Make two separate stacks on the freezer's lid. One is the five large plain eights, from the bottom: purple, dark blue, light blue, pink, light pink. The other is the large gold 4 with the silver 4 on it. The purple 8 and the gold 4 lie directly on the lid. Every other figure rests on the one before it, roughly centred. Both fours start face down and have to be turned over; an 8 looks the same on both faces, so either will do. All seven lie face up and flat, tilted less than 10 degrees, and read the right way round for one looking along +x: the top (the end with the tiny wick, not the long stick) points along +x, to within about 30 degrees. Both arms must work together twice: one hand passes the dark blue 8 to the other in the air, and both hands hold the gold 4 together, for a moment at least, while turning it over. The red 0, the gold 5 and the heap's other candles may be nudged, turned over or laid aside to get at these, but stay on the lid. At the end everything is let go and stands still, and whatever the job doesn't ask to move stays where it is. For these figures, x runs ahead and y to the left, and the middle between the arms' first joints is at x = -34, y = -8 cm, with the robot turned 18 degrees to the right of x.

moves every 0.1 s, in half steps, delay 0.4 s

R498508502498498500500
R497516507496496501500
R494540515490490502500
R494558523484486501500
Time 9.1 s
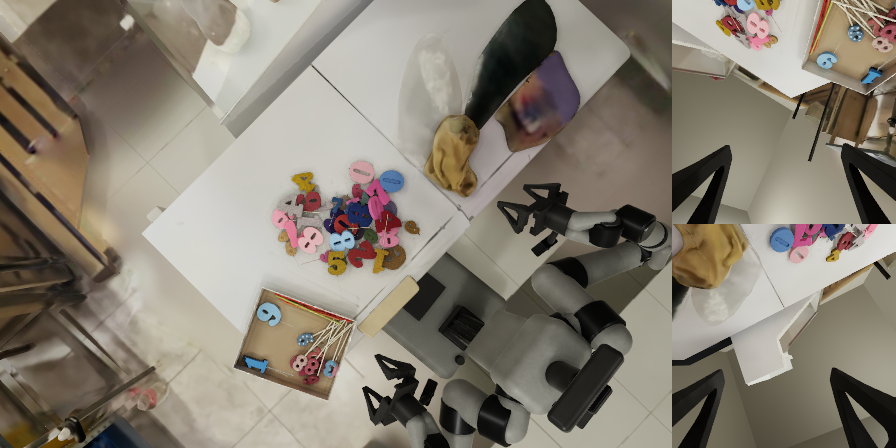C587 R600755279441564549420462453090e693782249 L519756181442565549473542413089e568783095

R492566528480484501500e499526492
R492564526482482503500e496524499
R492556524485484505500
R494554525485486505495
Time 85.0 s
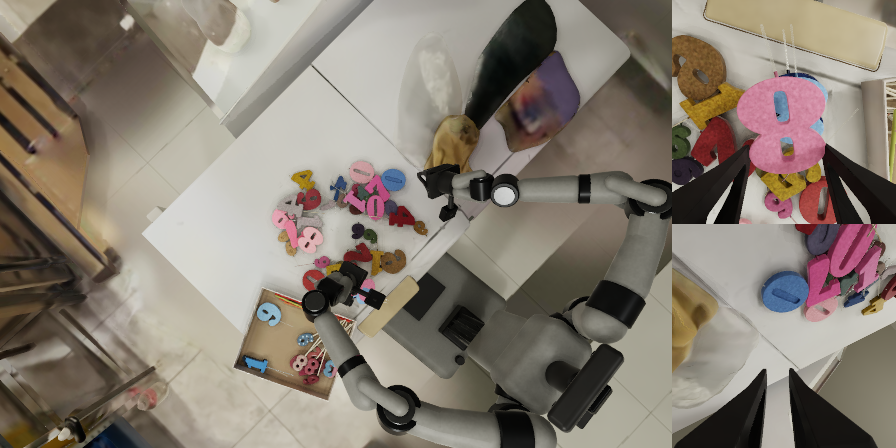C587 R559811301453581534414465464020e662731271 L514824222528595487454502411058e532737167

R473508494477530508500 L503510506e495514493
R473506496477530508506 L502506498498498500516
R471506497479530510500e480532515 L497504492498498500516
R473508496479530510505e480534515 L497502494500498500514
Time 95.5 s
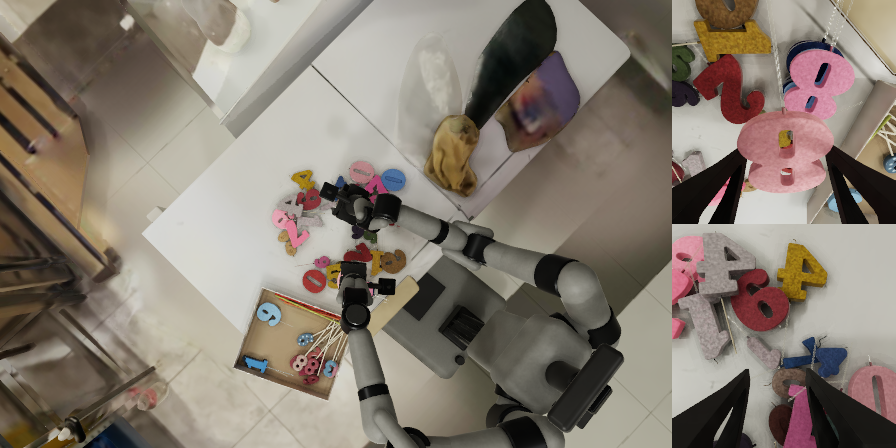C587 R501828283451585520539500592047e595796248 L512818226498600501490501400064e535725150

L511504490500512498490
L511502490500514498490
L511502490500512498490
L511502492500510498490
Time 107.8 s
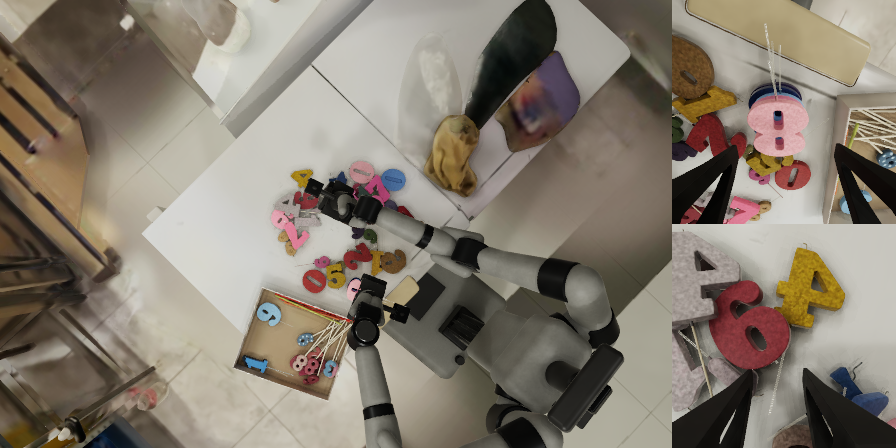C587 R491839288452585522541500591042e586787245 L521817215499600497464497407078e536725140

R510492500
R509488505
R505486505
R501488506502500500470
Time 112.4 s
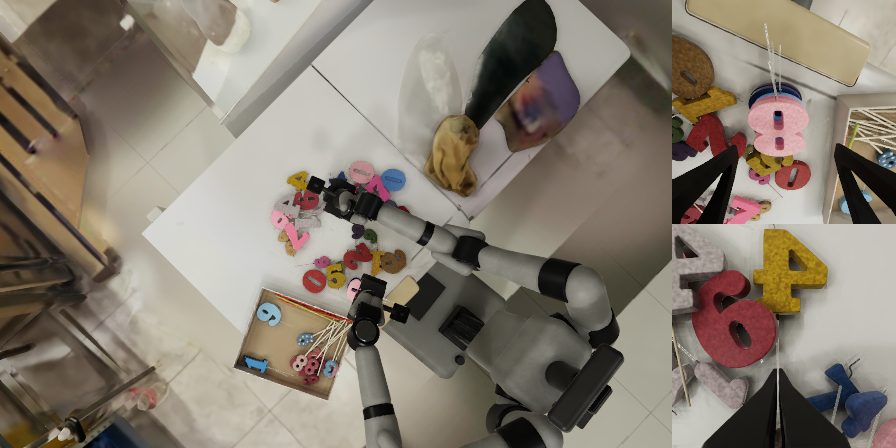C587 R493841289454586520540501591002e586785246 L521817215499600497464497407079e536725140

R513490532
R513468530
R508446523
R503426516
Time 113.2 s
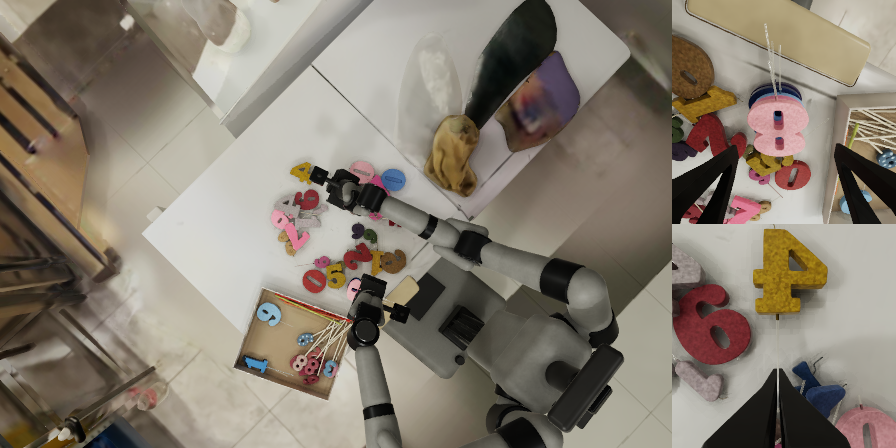C587 R495835295455587520541500591002e587783249 L521817215499600497464497407079e536725140

R505494503
R504500501
R504500501
R504500501
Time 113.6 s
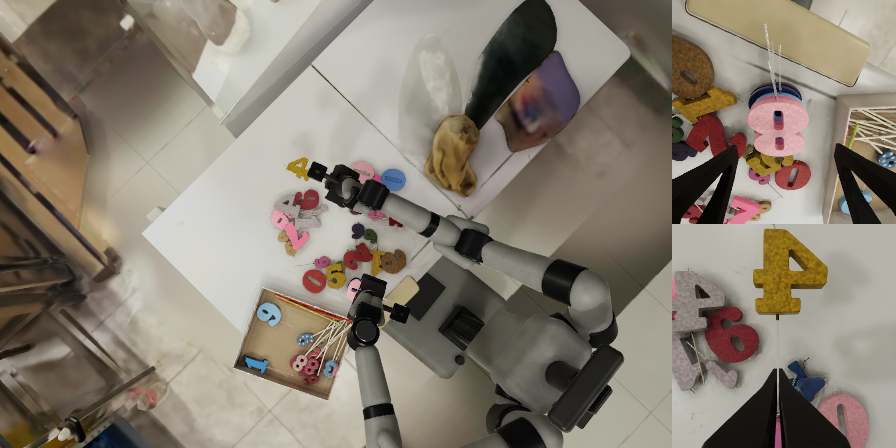C587 R494823296454586521541500591002e586779250 L521817215499600497464497407079e536725140

R505498503
R503498504
hold
hold
hold
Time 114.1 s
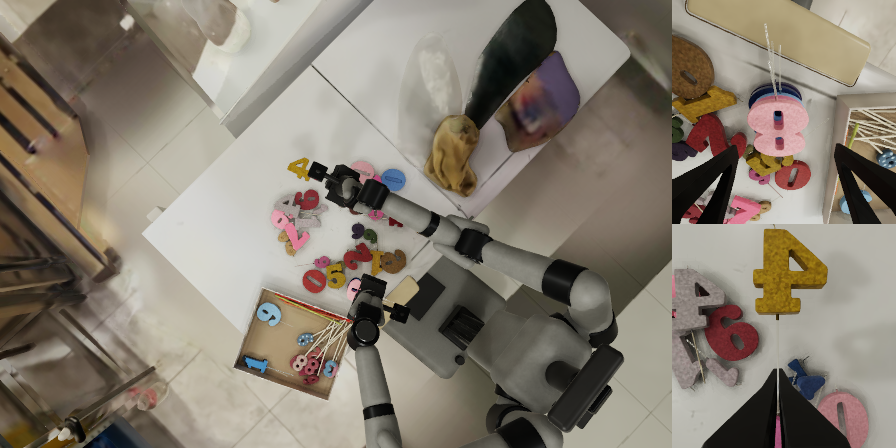C587 R495823296454586521541500591002e586779250 L521817215499600497464497407079e536725140

R501496496496498503499 L498498502502500500500
R503494493494498503499 L496496503506500499500
R510488486487496504499 L493492509514498500500
R514488475479496506499 L492488513522496498500
R519480470471494509499 L487482518530494497500
R520476464465492510499 L481480521534492498500
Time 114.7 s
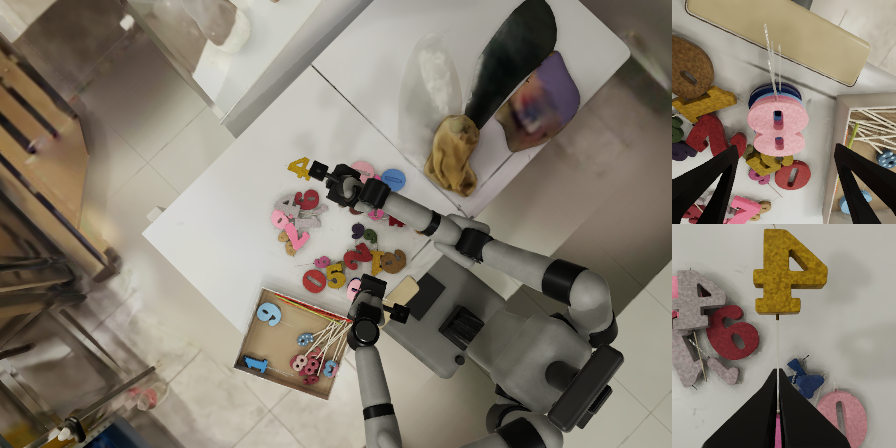C587 R495822296453586520541501591002e587780251 L521817215500600498464498407079e536725140

R525474467465492510499 L479478522536490498500
R525474465465492512499 L481480521536492498500
R527474469467494510499 L479478522536492498500
R529476477467496508499 L481478521538492498500e504516465
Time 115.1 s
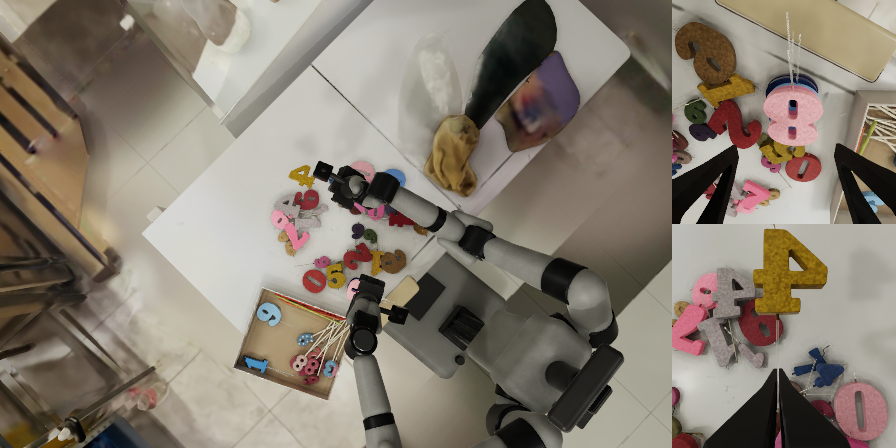C587 R497817289448585502536519591002e590782253 L520814218502599515466514407079e537725135

R528478475467494508499 L481478521538492498505e502518465
R526474471467492510499 L483484517536490496505
R526474471467494510499 L481484517536490498500
R527478469467494508499 L485480519536492498500
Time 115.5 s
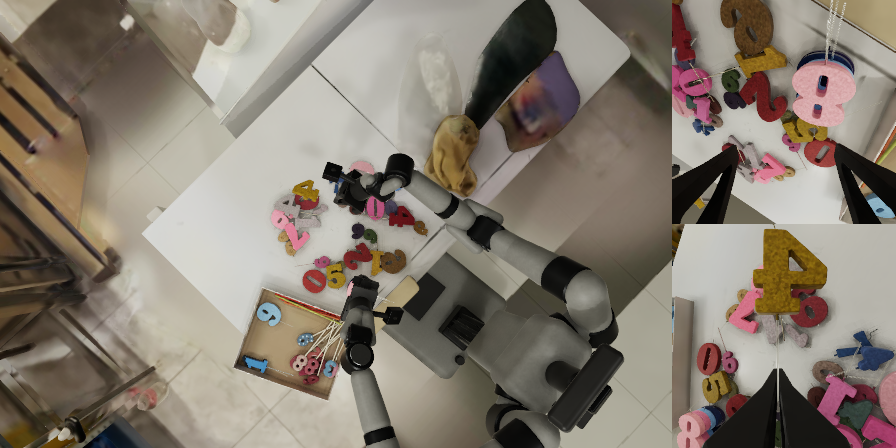C587 R501810280441577476526547585002e596783259 L516809223502592540472539412079e539725129

R527482467465494508499 L485480519536494498500
R527482467465494508499e560486545 L483480519536492498500
R530482485468496505499 L481478521536492498500
R525468482465496510499 L483476521536494498500
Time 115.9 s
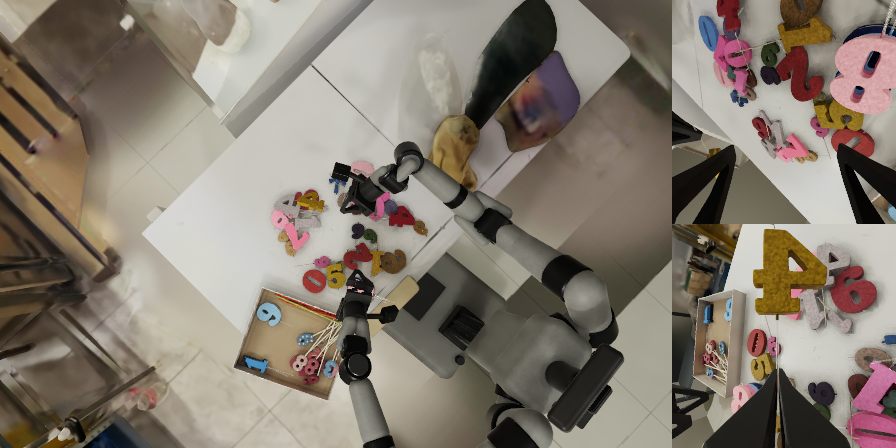C587 R505802272437562454516568571002e601784263 L512805228500577563478562425083e539728124

R520470464463492512499 L483478521538492498500
R522478462465492510499e539500518 L481480519538492498500e487536494
R522476464465492510499e542492523 L481480519536492498505e483542495
R522470474467494510499 L485484517534492496505
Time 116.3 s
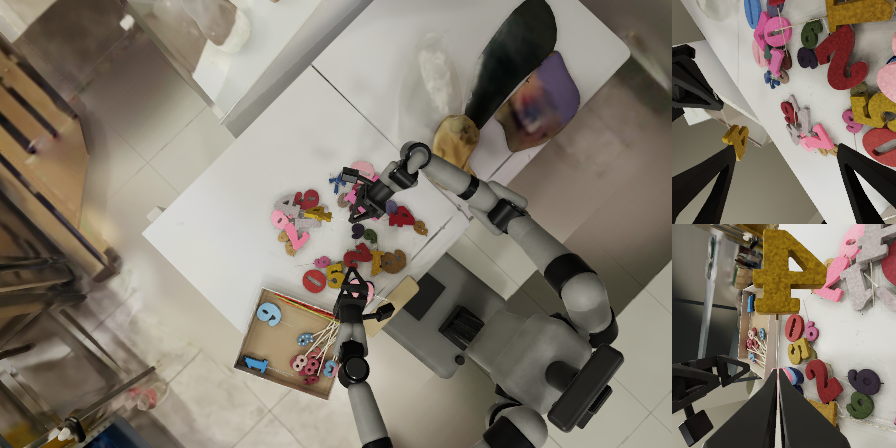C587 R511796265437544436507585552002e610783269 L509800232498558581482580442083e539731123

R511474490481500507499 L493498507520496497500
R510486484483498507499 L494492511522496498500
R513488478479496506499e522494511 L485480519532494499500
R511490482483496505499e523482514 L483482521534494498500e483570493
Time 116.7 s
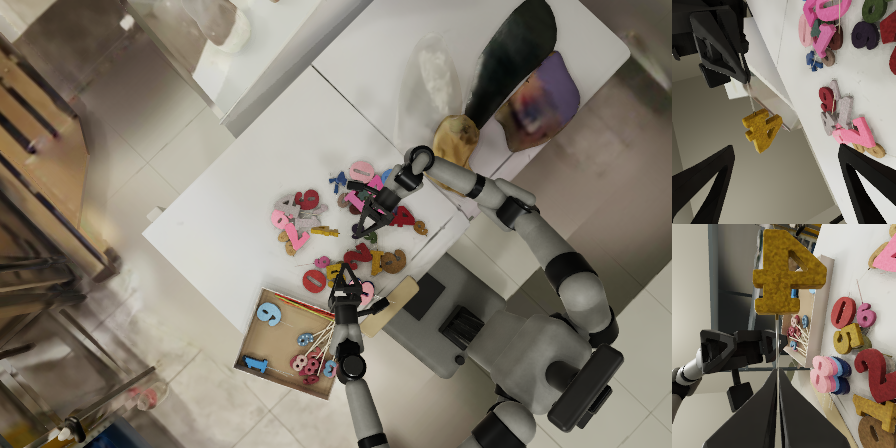C587 R515791256439521423497596528002e616784271 L505794237493534594486593465086e536737122

R505494495492500503499 L490492516526496498500e487584482
R499488504496502503499 L501508506519496495500
R500494498e506482509 L499522496509496494500
Re508476511 L498510500510498496500
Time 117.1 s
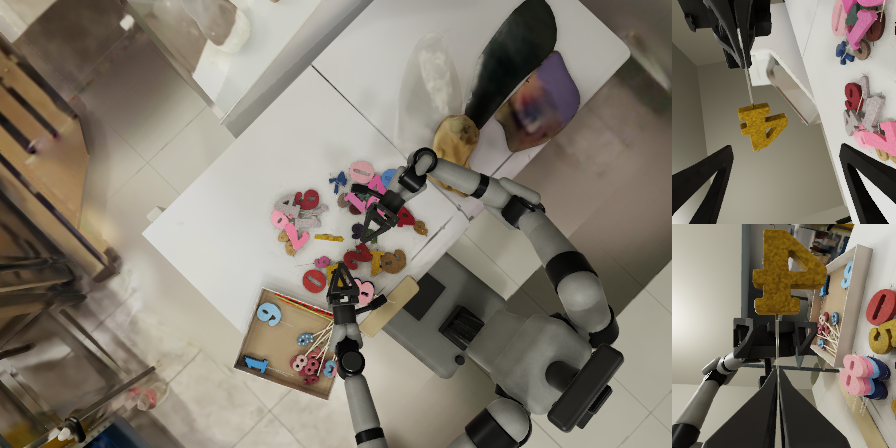C587 R518787252441506419492599513001e619785273 L502790240490516598487598483087e534744123

R497500507 L495488507516498499500
R497502509 L493488509518496499500
R497504507 L503504508513498496500
R497504505e503480508 L505506507510500496500
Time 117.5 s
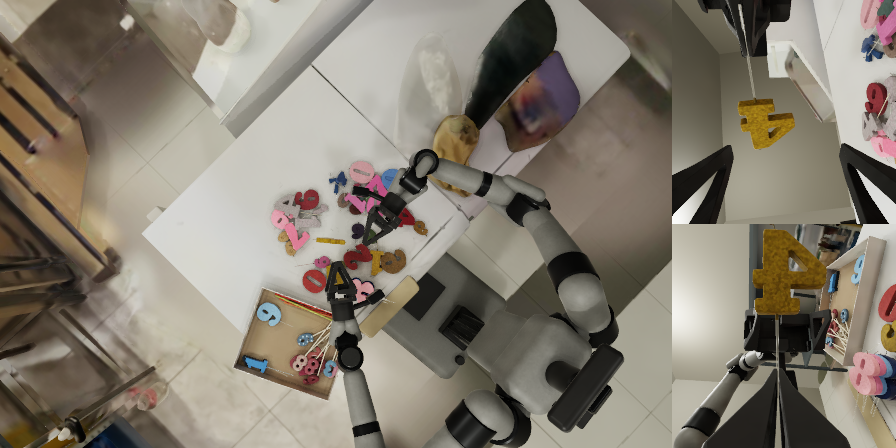C587 R519785250442502419490599510001e621782274 L501790241487504599490599495087e532757120

R497504505e503480508 L503498506508500499500
R501502504 L501492504e502518500
L505494503
L505500503
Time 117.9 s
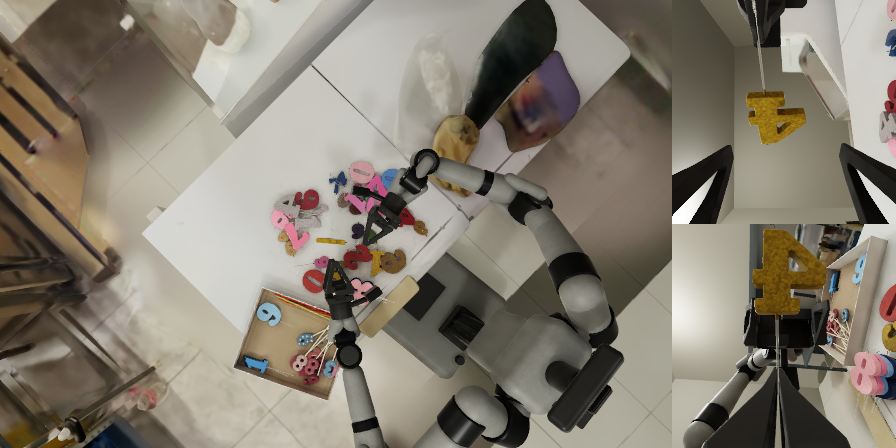C587 R519785251442502419490599510001e622780275 L499789243485495599491599504087e532765119

L505500503
L505498503
hold
hold
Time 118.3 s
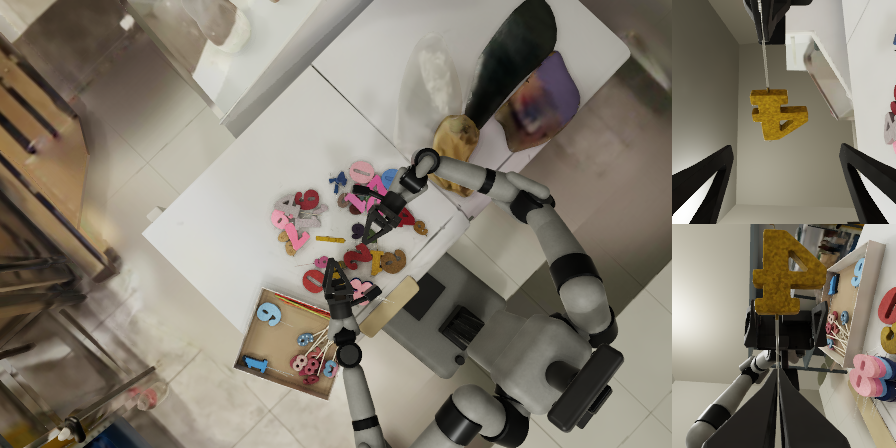C587 R518785252441502419490599510001e622779276 L499788243484492598491599507087e532768119

hold
hold
hold
L499500508
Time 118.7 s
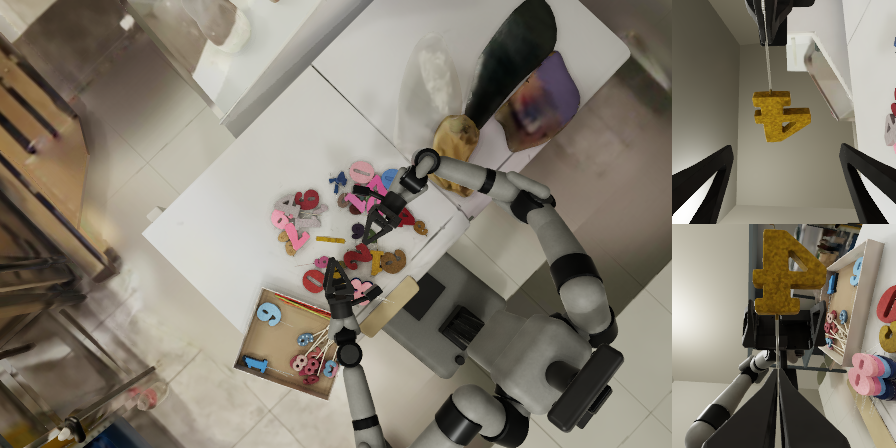C587 R519785251441503419490599510001e622778276 L499787243485491598491599507087e532768119

L499498516
L497496531498498498500
L494496536e505558515
L493490530e508562511
L500502522
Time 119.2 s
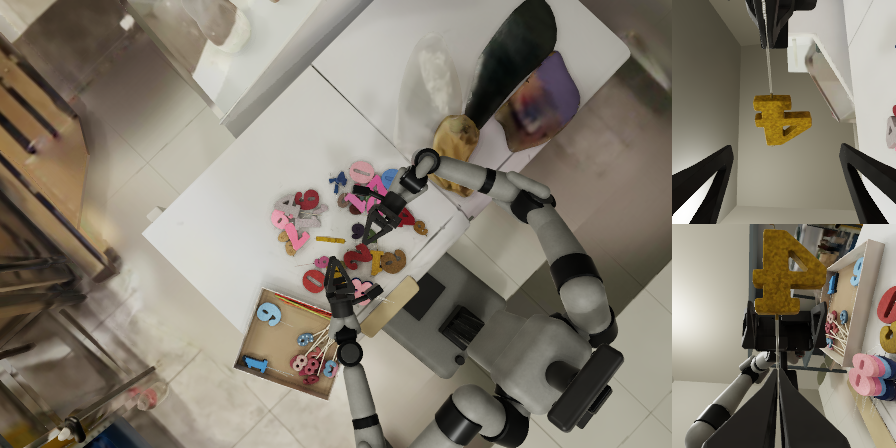C587 R518785251441503419490599510001e622778276 L500787244485491599491599508087e532770120

L506516521
L497504519
L494502511e510536509
L496500511e512540508
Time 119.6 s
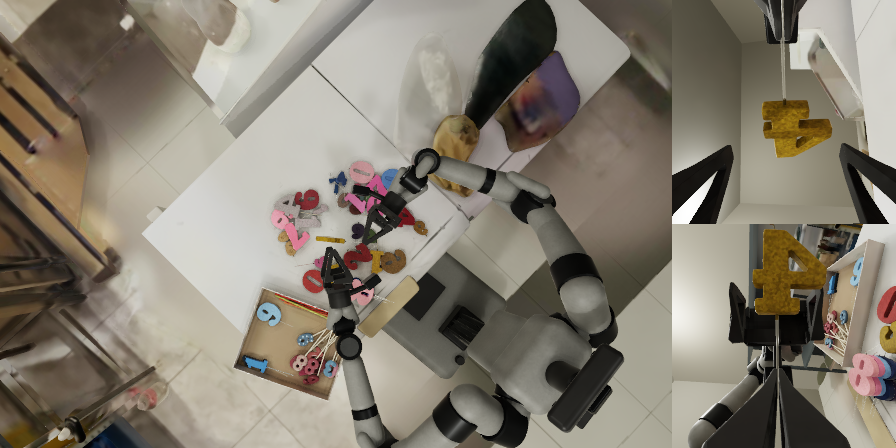C587 R518785251441503419490599510001e622778276 L498784250484491598490599508087e533778123

L496504511
L503506516
L497506509
L495506507e507524507
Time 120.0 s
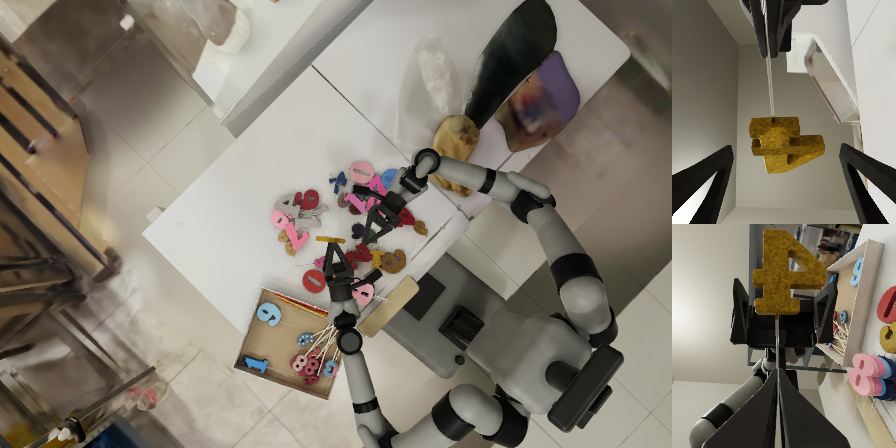C587 R518785251441503419490599510001e622778276 L498785254484492598490599507087e533783126

L495502509e510528511
L495502507500498498460
L498506502500498498460
L498506498498498500460
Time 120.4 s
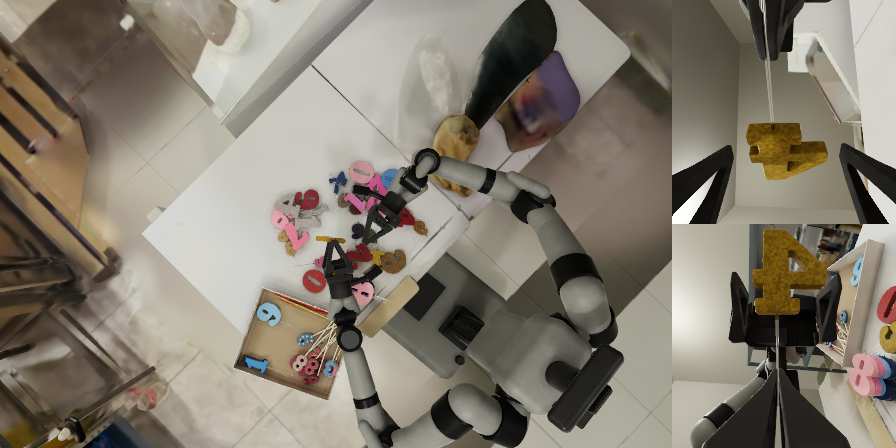C587 R518785251441503419490599510001e622778276 L499785256484492598491599507087e534787127

L498502498500500500460
L498502500500500500460
L498502498500500500460
hold
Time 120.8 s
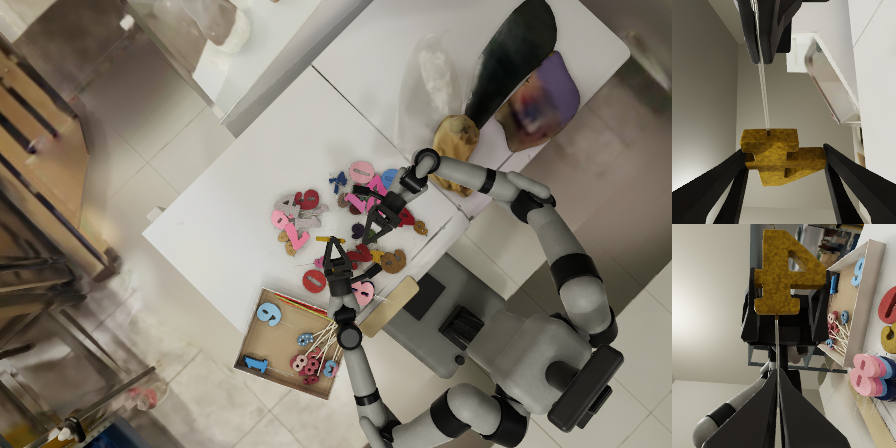C587 R518785251441502419490599510002e622778276 L499785257484492598491599507059e535790129

hold
R500498500492500501499 L498502500492500501490
R500498500484500503499 L498502500484500501490
R500500500474500502499 L498502498474498502490
R498496500470500503499 L499498496470500503490
R500494500468500503499e495504497 L498498498470500505490
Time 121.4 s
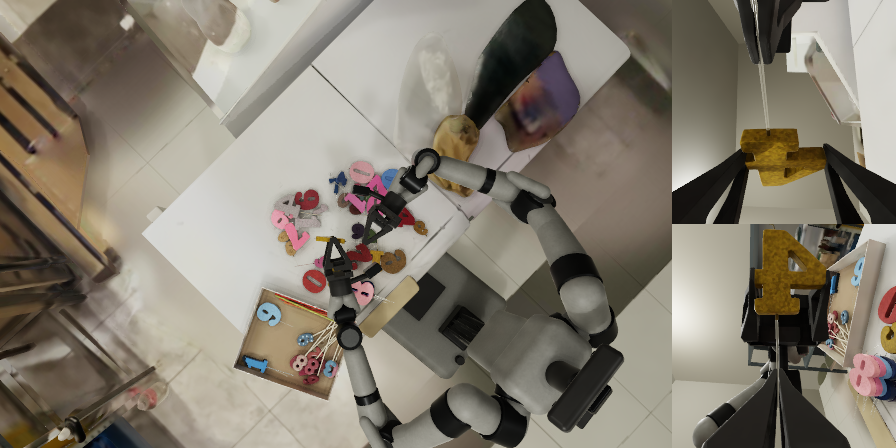C587 R518785251441502419490599510002e622779276 L499786257484492598491599506059e535790128

R500496502468500503499e495500497 L500498498470500505490
R502496500474498502499 L500500498474500502490
R500494500478498504499 L500494498480500503490
R502496500486500502524 L500496498488500502490e496490499
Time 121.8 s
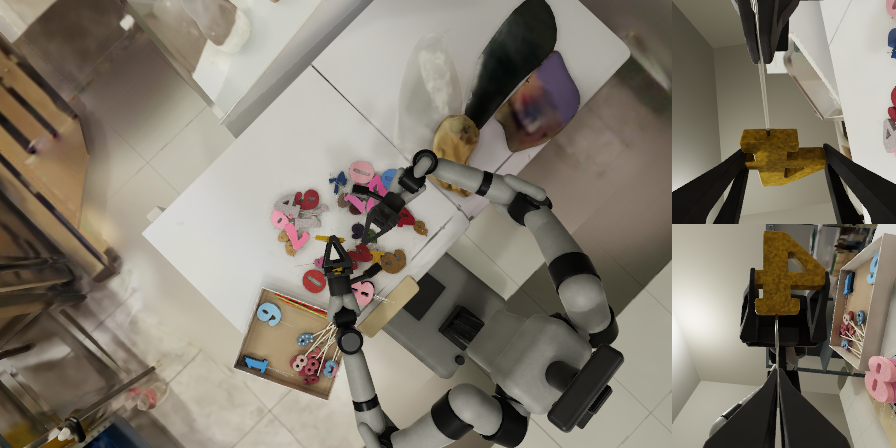C587 R518785252441488420489599494001e621782274 L498786257483509598490599489059e533784127

R504500499494500501524e503484506
R502496500498498500517e501474508
R501494504
R504492512
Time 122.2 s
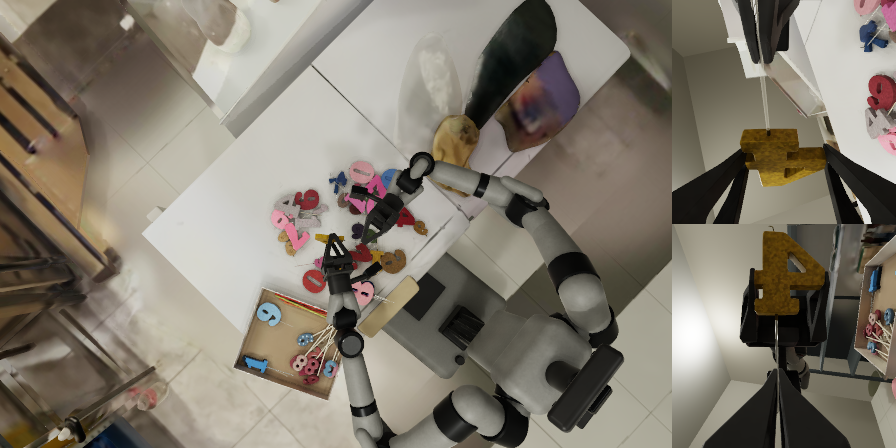C587 R518785252441475423487597479005e620782274 L498786257483524595488596474059e531778126

R510500511
R520510521502500500500
R526518532e512486508
R523522541510500498500e506480509 L502502500498500500490
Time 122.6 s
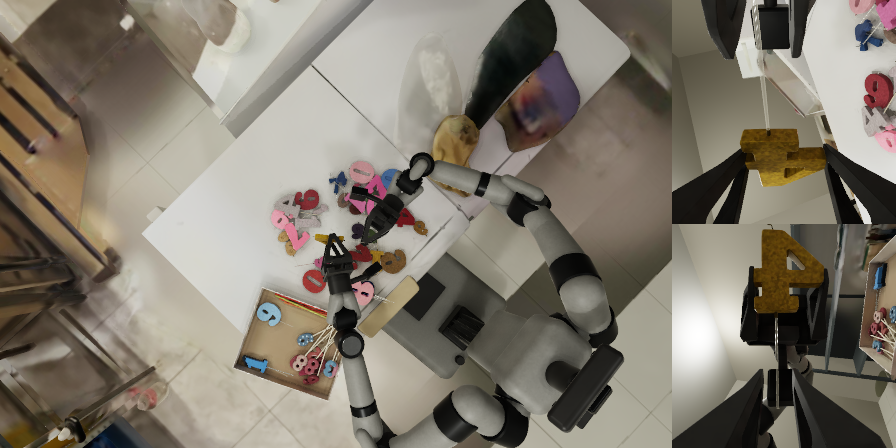C587 R518785252441473424487596476024e621780274 L498786257482526595488595472059e531778126

R517520544517502495500 L502506500494500501490
R500508536524504496500 L502516500486500500490
R490514528530502495500 L502526500478500502490
R482518523533504492500 L502532498470500505490
